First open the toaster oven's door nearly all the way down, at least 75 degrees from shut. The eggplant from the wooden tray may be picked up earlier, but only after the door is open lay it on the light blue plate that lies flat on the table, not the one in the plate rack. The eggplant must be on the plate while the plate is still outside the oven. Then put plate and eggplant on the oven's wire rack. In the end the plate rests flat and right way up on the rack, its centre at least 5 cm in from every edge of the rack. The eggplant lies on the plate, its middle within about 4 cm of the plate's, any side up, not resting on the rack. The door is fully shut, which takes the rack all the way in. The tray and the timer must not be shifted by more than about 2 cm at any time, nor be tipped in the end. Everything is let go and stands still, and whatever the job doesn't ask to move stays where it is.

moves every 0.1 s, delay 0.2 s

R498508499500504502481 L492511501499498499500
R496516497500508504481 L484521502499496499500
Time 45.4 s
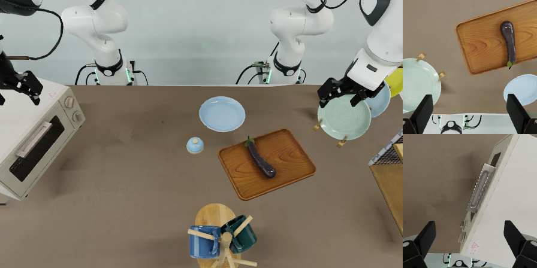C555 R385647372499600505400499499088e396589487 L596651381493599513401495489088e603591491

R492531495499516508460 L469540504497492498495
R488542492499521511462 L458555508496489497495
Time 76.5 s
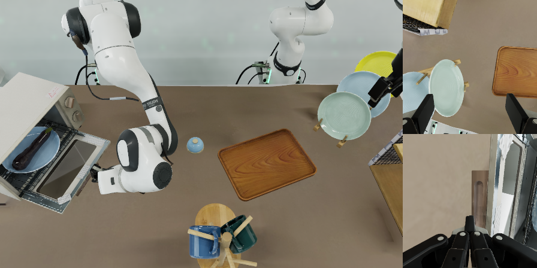C555 R410724358426562527442421521001e428629441 L629650385500600500410500456086e607589503

R485494510
R490490509
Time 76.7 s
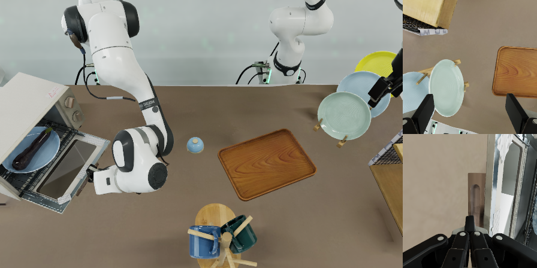C555 R408724358426562526441422521001e427628441 L629650385500600500410500456086e607589503

R492482508500500500500
R492475508500500499500
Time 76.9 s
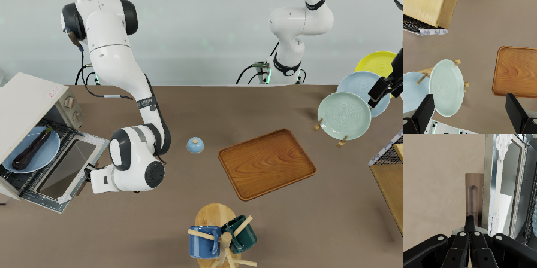C555 R408724358427563526441422521001e427627442 L629650385500600500410500456086e607589503

R490467509500500498500
R489461510500500496500
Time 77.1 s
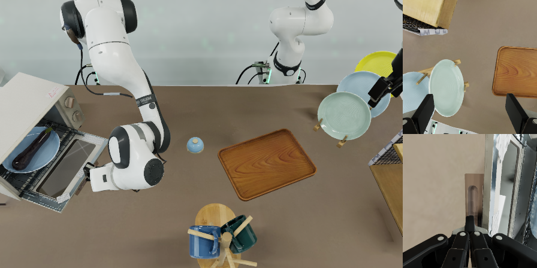C555 R408720358427564525440423523000e426624443 L629650385500600500410500456086e607589503

R486458511500499494500
R484458513501499492500
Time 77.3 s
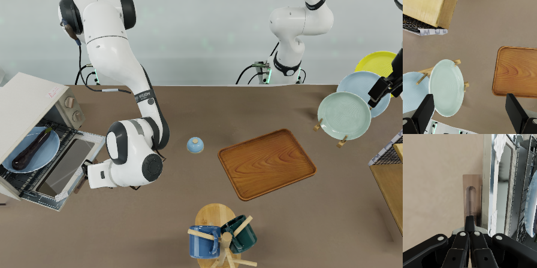C555 R408716358428565524439424524000e425622445 L629650385500600500410500456086e607589503

R481460515501499490500
R479463516500500489500
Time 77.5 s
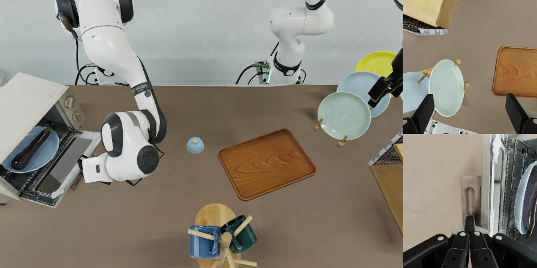C555 R406707358430568522436427525000e423616448 L629650385500600500410500456086e607589503

R478468517499500486500
R478472518498500484500
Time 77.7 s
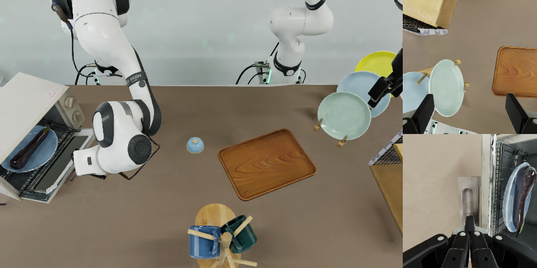C555 R404700359433571521433430526000e419611452 L629650385500600500410500456086e607589503

R476475519498499482500
R475476521497499481500
